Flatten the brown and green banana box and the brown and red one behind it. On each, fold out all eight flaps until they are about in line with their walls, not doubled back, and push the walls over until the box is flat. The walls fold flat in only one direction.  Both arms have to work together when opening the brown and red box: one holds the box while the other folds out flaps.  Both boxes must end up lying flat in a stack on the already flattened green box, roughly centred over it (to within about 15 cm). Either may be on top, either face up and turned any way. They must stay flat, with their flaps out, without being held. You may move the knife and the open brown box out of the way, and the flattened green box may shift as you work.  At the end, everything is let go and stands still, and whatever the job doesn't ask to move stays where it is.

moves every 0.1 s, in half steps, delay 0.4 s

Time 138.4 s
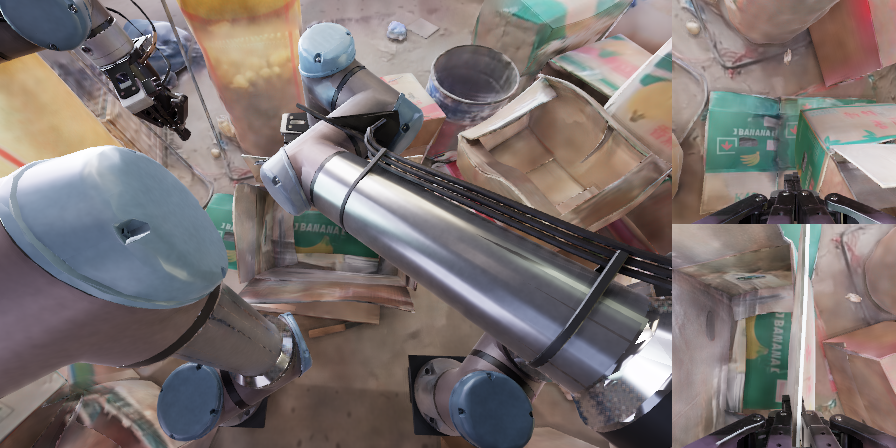C565 R496638346500600510503490599005 L413622360522597488597477494000

R534462481506488500495
R534462481504486502495
R535462482504486502495
R535462482504486502495
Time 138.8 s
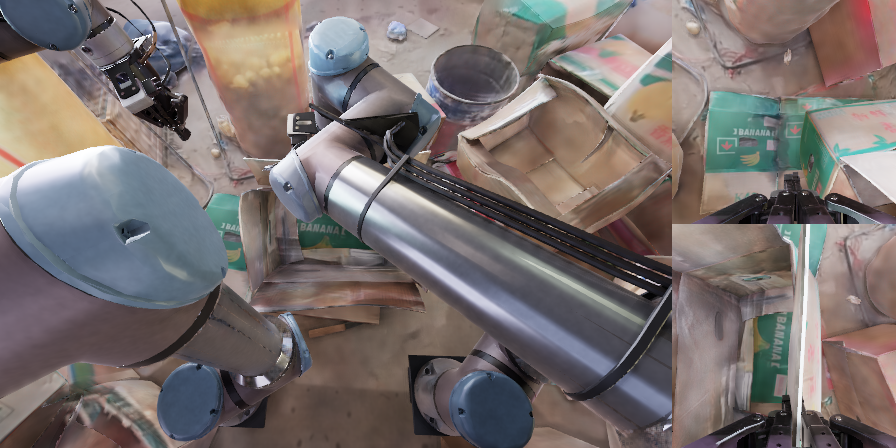C565 R500634344500599512498488599005 L413622360522597488597477494000

R535462482504486502495
R534462481506486500495
R534462481506486500495
R534462481506486500495
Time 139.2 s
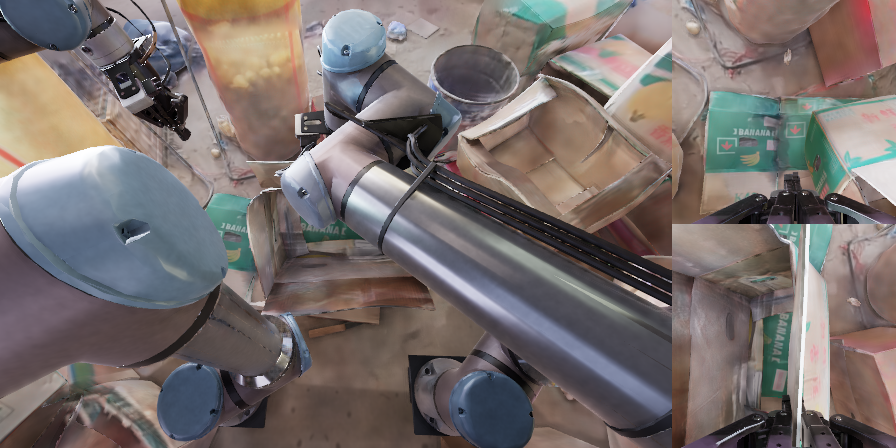C565 R503630342499599513492487599005 L413622360522597488597477494000

R535462482506488500495
R534464481507486502495
R535464480508486503495
R535466480511484504495
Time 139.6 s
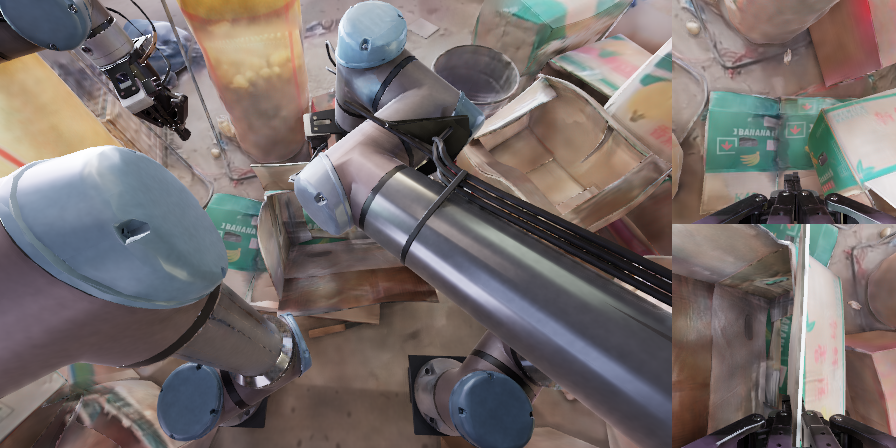C565 R507626339498599515487485598005 L413622360522597488597477494000

R535466480511484504495
R534464478512482505495
R534464478512482505495
R527472485511486504495
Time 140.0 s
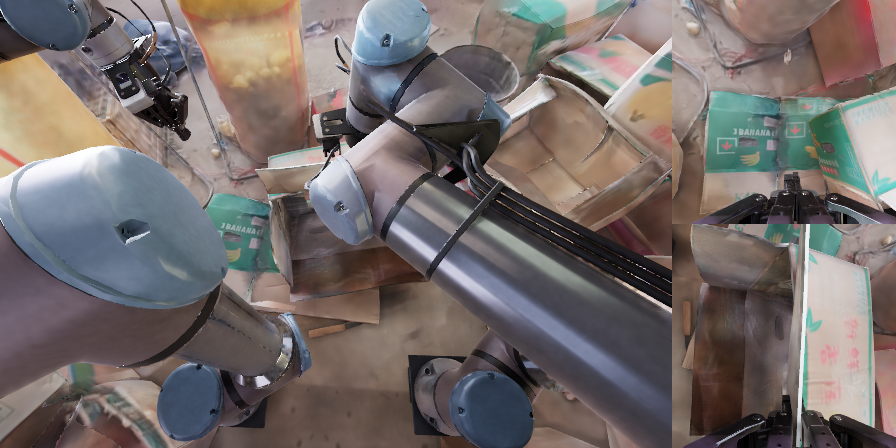C565 R511622337496598517481482597005 L413622360522597488597477494000

R527472485511486504495
R528472483511486504495
R530470479512484505495
R531470478512484505495
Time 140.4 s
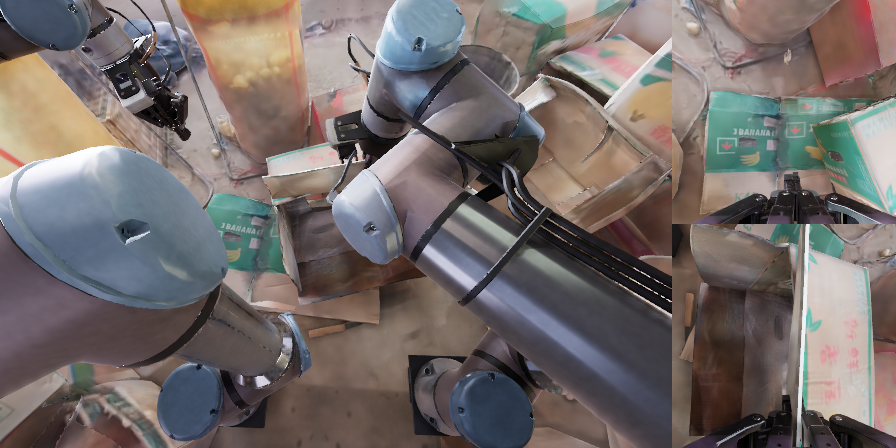C565 R515619334493597522474477594005 L413622360522597488597477494000

R530470479512484505495
R528470481512484505495
R525474483511486504495
R524476485511484504495
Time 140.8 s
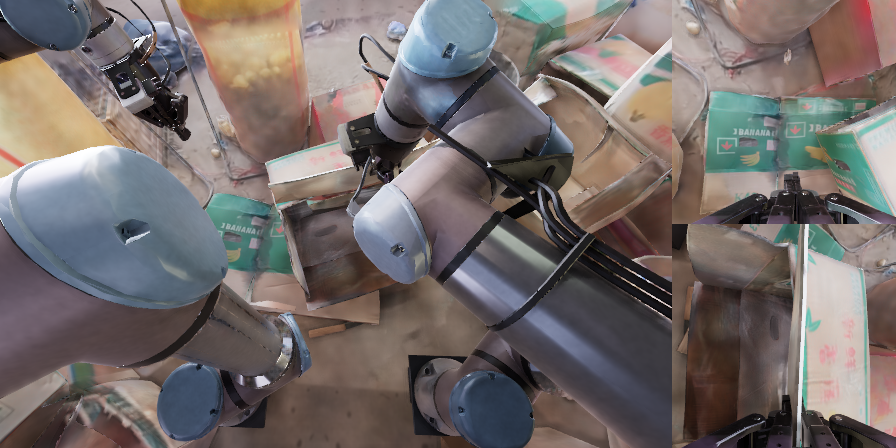C565 R518616332490596525469473591005 L413622360522597488597477494000

R522480486510482505495
R521482487510480505495
R519482489508480503495
R519484489508480503495
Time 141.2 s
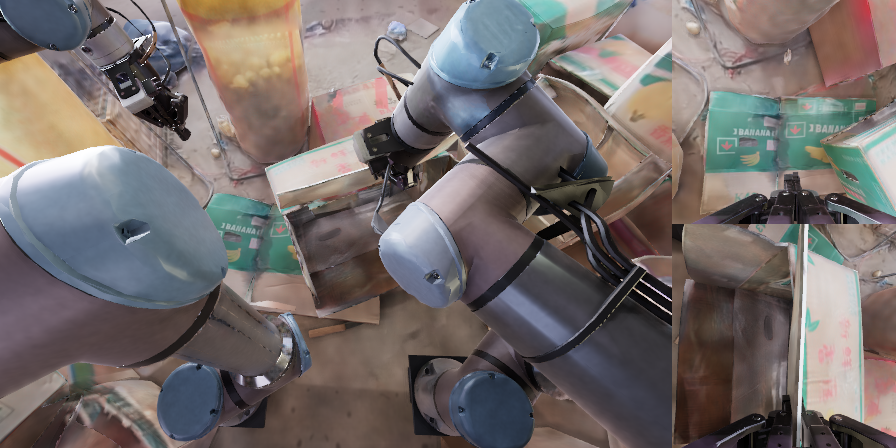C565 R521613330487595529463468587005 L413622360522597488597477494000

R515484490507482502495
R515486490505474503495
R513488491503468503495
R512490492503464503495
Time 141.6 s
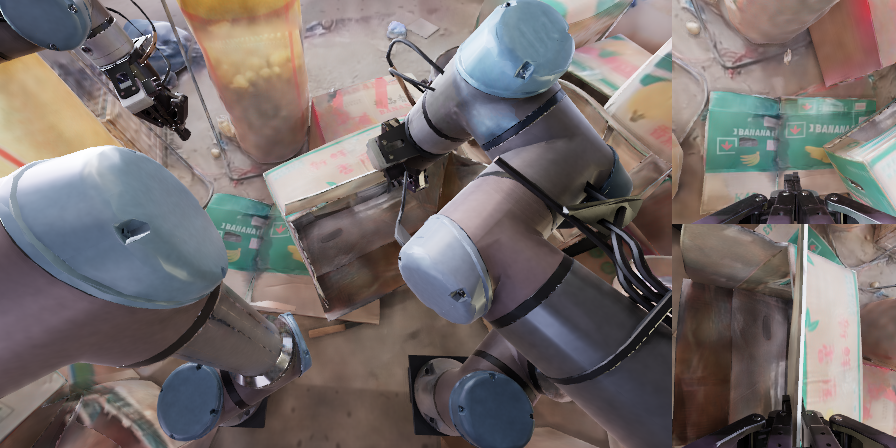C565 R523611328483594531457465583005 L413622360522597488597477494000

R512490492503460503495
R510490494503460503495
R510492494503460503495
R507492496503466503495
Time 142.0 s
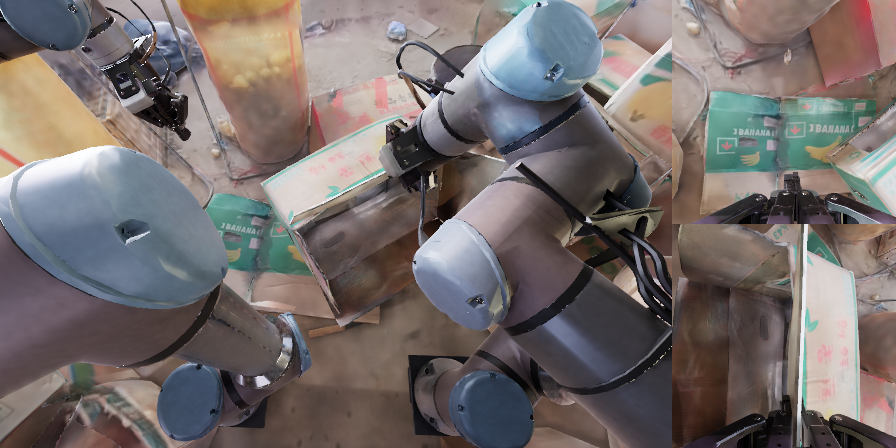C565 R525611327479593530448463577005 L413622360522597488597477494000

R507492496501468502495
R507490499501468502495
R507490499501468502495
R509492498501468502495
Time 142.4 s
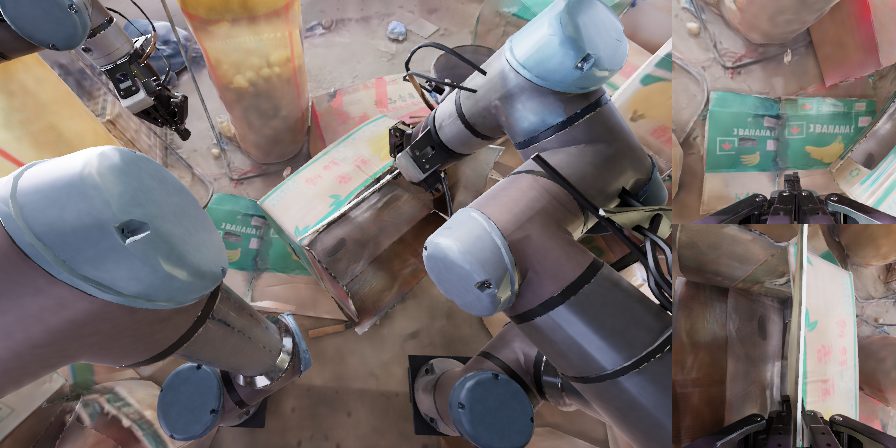C565 R526610326473593527436462567005 L413622360522597488597477494000

R507492496503466503495
R507494496503464503495
R507494496503462503495
R506494498501468502495
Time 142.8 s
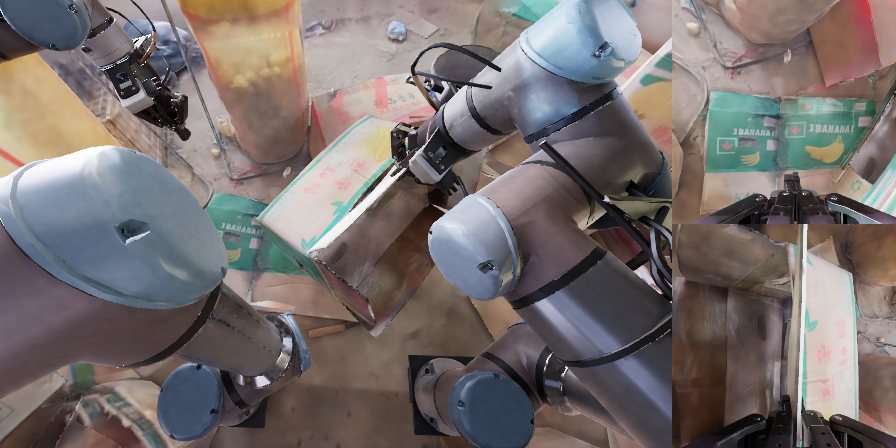C565 R527610325470593523428462558005 L413622360522597488597477494000

R506494498501466502495
R506496498501466502495
R506496498503462503495
R504496499503468503495
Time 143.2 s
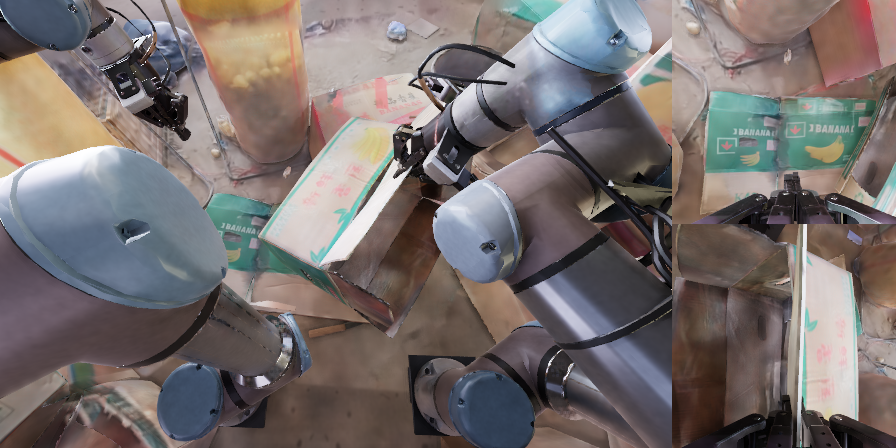C565 R528610325466592519421461547005 L413622360522597488597477494000

R503496500501478502495
R503494500501486502495
R500494500501494502495
R500492500
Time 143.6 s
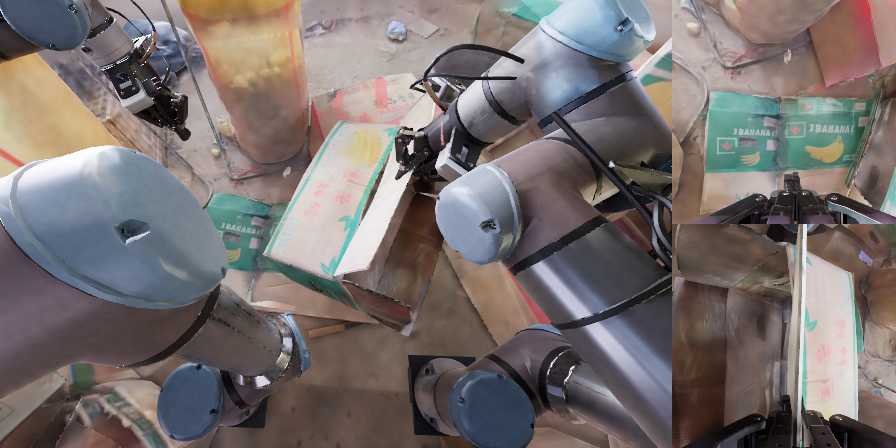C565 R528611324463592514415461535005 L413622360522597488597477494000

R500492500
R501492502
R501494502
R501496502
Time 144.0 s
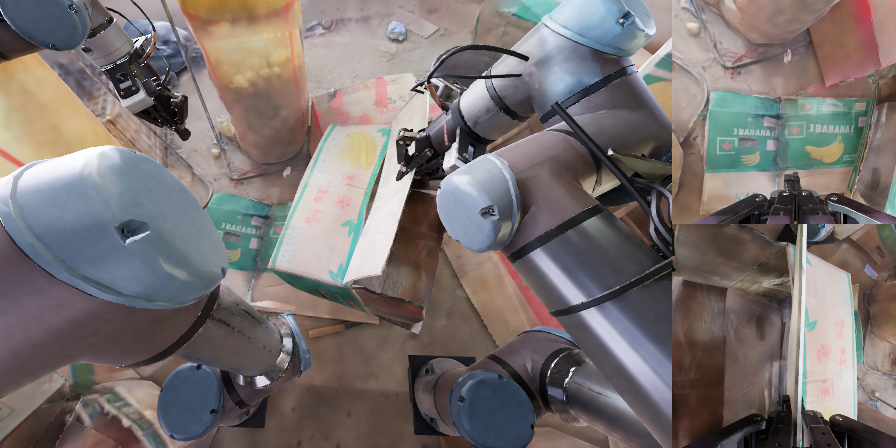C565 R528611324462592512413460530005 L413622360522597488597477494000

hold
hold
hold
R500504497500484500495
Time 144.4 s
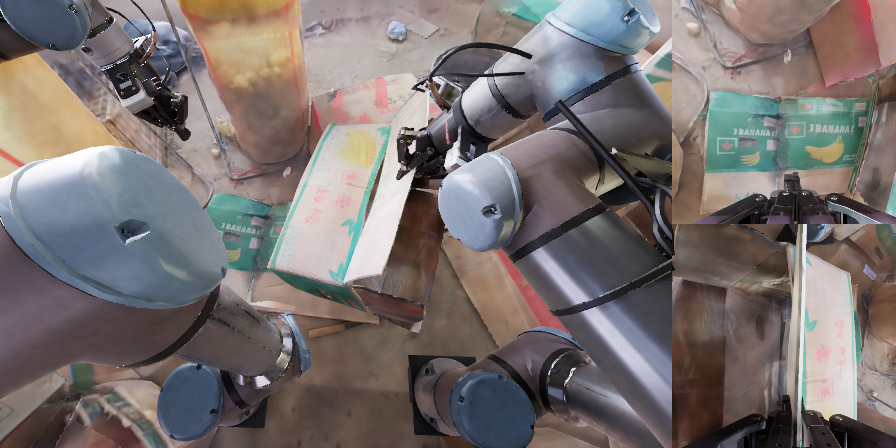C565 R529610325462592512413460529005 L413622360522597488597477494000

R502508496500466500495
R500520494501464504495
R498530494501466507495
R495540494501474510495
R493546492501480513495
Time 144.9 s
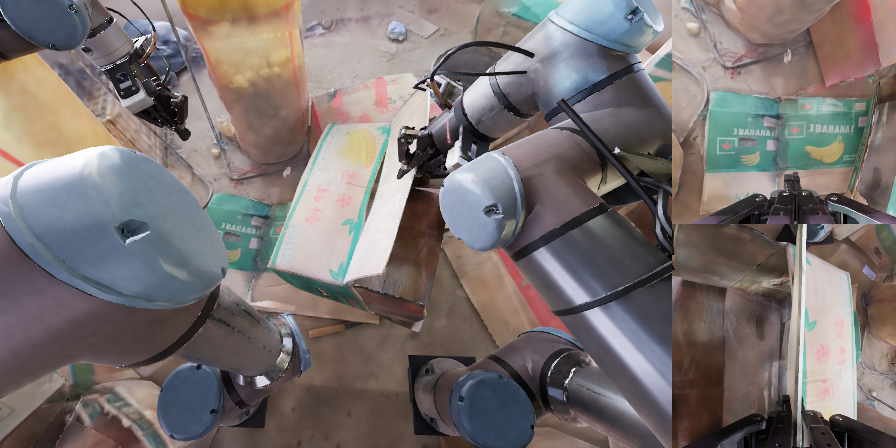C565 R529610324461591511413460527005 L413622360522597488597477494000

R492552494501482513495
R493542495501488510495
R493544495501490510495
R492544497501492510495
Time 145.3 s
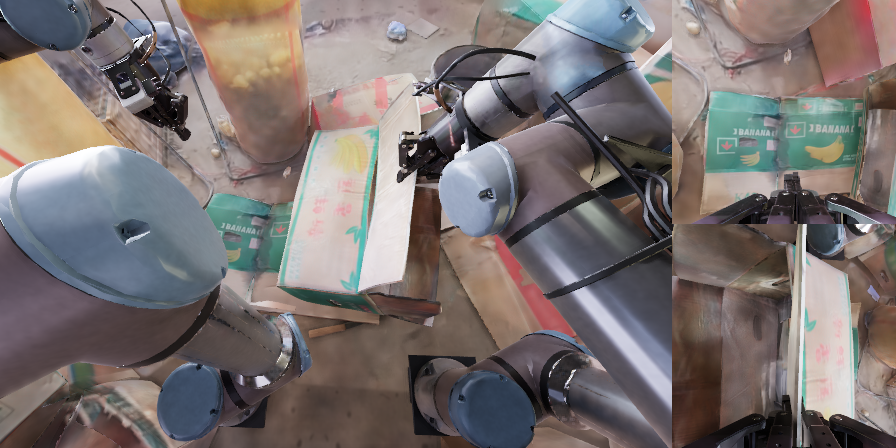C565 R528613324457590506411457514005 L413622360522597488597477494000

R489546496501494510495
R489550496501494510495
R488552495501496510495
R488552495499496511495
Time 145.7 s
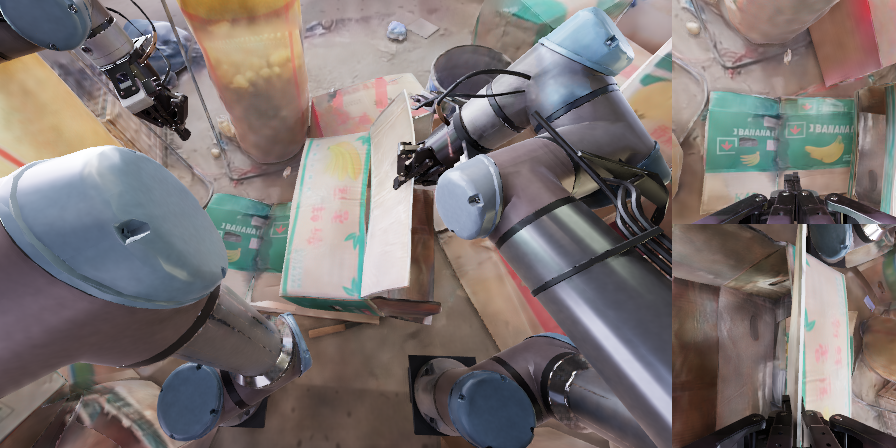C565 R527618323453588505413452509005 L413622360522597488597477494000

R486552496499496511495
R486552496499496511495
R499548496501496510495
R512544495501496507495
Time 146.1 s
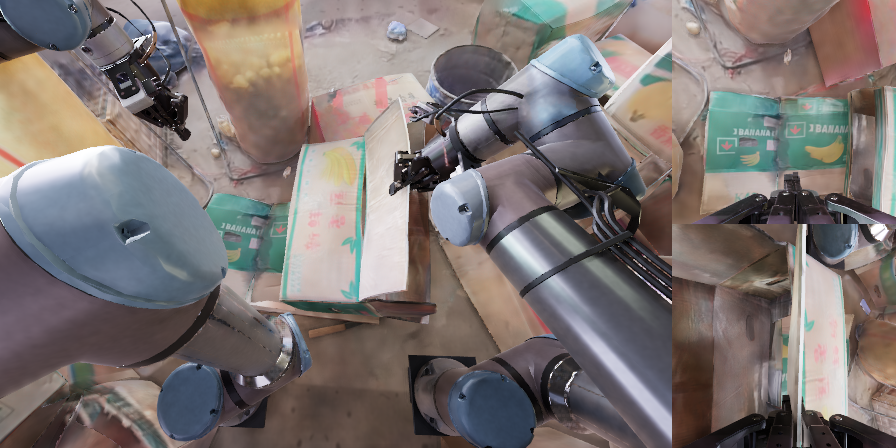C565 R526623323449586504415449507005 L413622360522597488597477494000

R524540495500498506495
R532538494500498506495
R533536495
R537532494 L510506496498500494540
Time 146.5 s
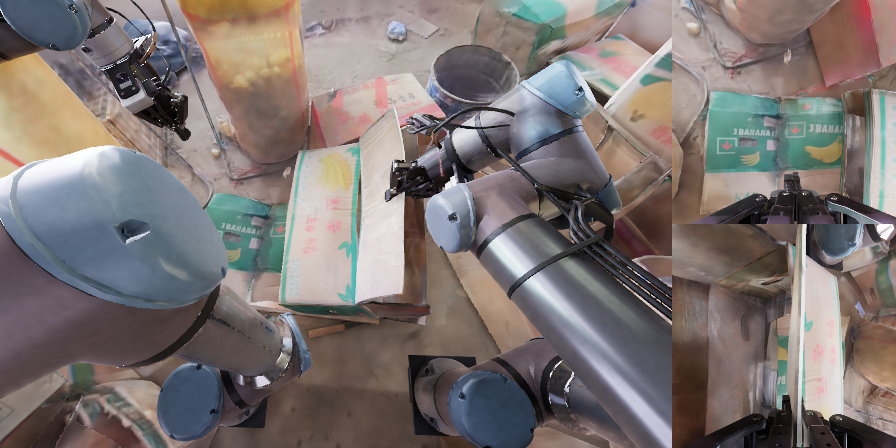C565 R525629323445583504417445506005 L413622360522597488597477494000

R540528494 L520512493498500489540
R543524494 L529518488498498480540
R546522495 L535522485499498477540
R546522495 L536524484499498474540
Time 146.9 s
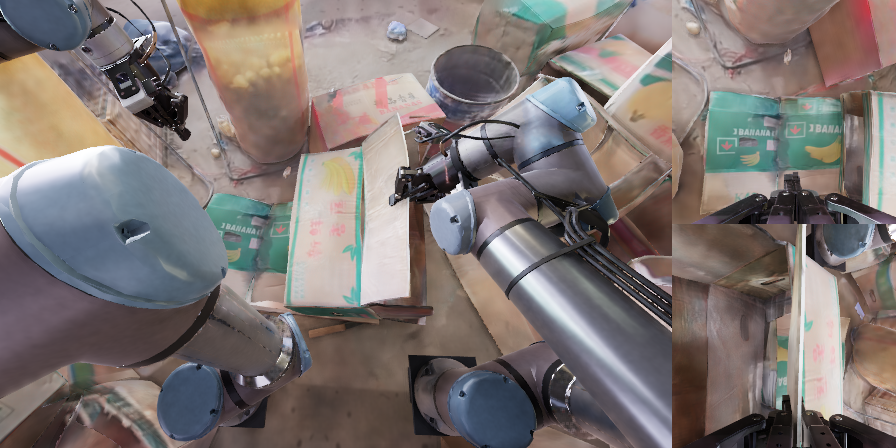C565 R529632322443582503418443505005 L413622360522597488597477494000

R546522495 L539524484499498474540
R546522495 L539524484499498474540
R546522495 L539524484500498476539
R547522493 L539524484500498476527
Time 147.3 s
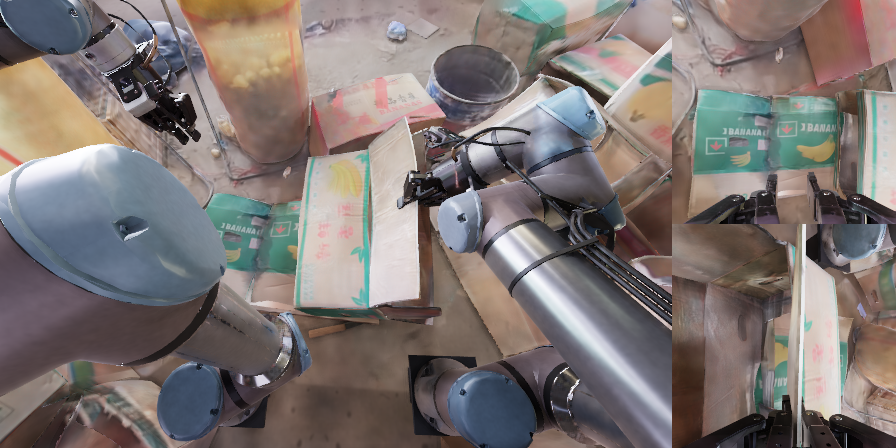C565 R534635322443582504418443505005 L416624358530595487595469495041

R547522493 L539524484500498476512
R547524493 L539524484500498473500
R546524495 L538524483500498473500
R546526495 L538522483500498473500
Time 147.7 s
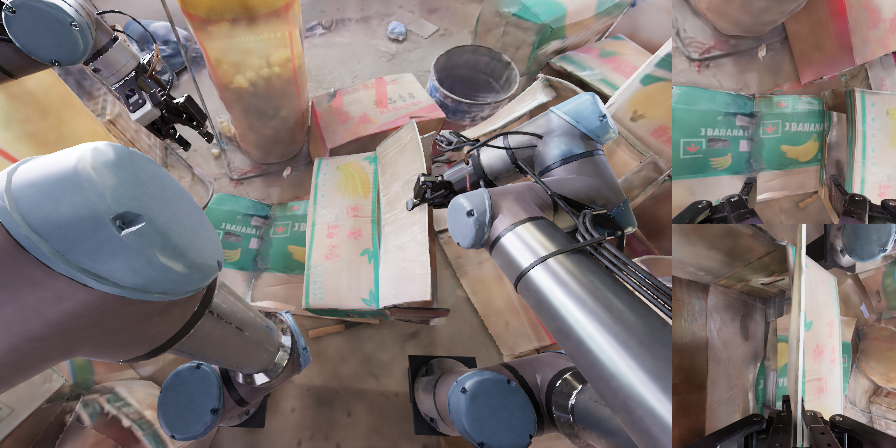C565 R539637322443582504418443505005 L421628356540591487591459496079

R544526493 L538524483499498474500
R544526493 L539524484499498474500
R544526493 L539524484499498474500
R544526493 L539526484499498474500
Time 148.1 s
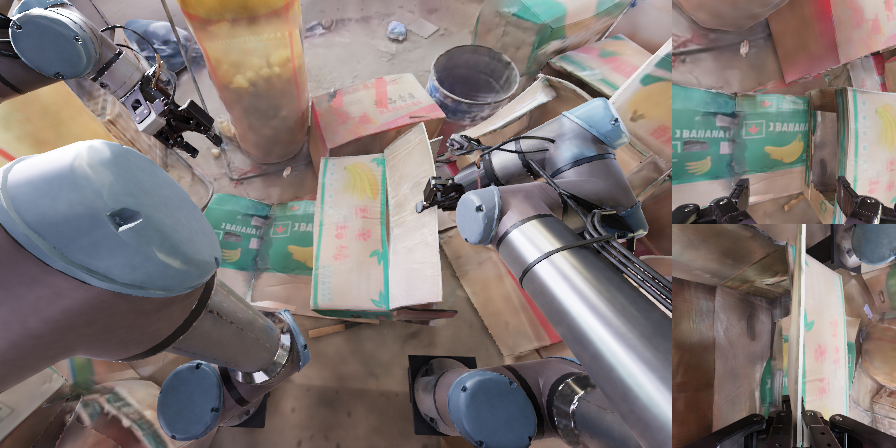C565 R545639322443582504418443505005 L426630354549586487586450496080

R544526493 L539526484499498474500
R544526493 L539526484500498473500
R544526493 L539526484499498474500
R534522494 L539524484500498473500
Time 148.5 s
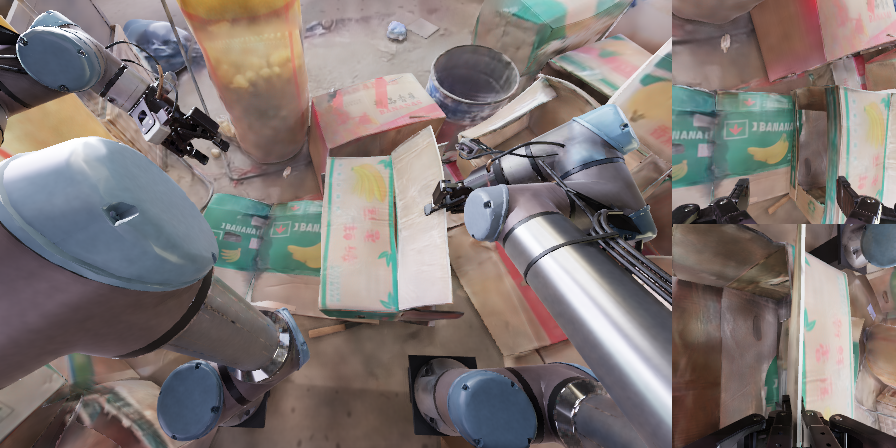C565 R550641321443582504418443505005 L430633352558580487581441497080

R523516496 L539524484499498474500
R513512497 L539526484500496473500
R506508498 L539526484500496473500
R503506497 L538524483499496474500
